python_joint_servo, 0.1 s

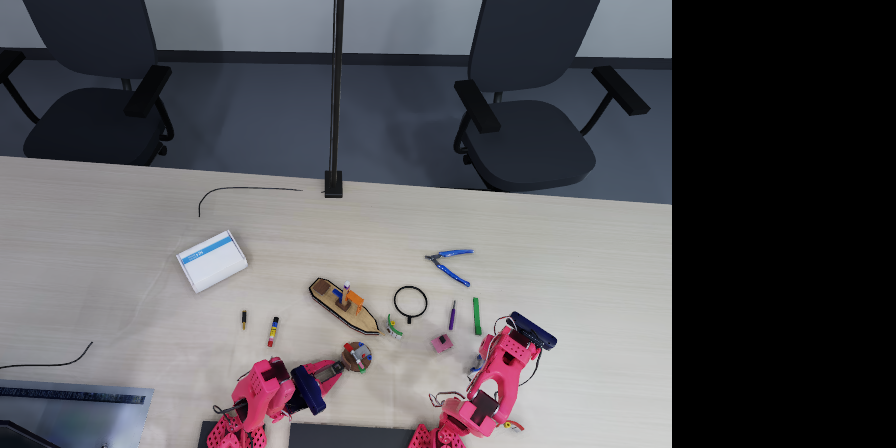R joints 36 -13 27 70 -79, 142 -305 60, 8 -7 -99, 46 89 -2, 18. L joints 57 25 80 -80 93, 123 15 18, 51 -74 -43, -83 -56 0, 19. Camera -105 24 878, 57 0 -82, 4 -100 3
right.servo_j([0.629, -0.222, 0.466, 1.220, -1.372])
right.gripper.move(0.018)
left.servo_j([0.994, 0.442, 1.400, -1.404, 1.615])
left.gripper.move(0.019)

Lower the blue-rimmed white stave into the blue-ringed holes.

right.servo_j([0.610, -0.091, 0.346, 1.299, -1.389])
left.servo_j([1.006, 0.383, 1.413, -1.326, 1.619])
left.gripper.move(0.000)
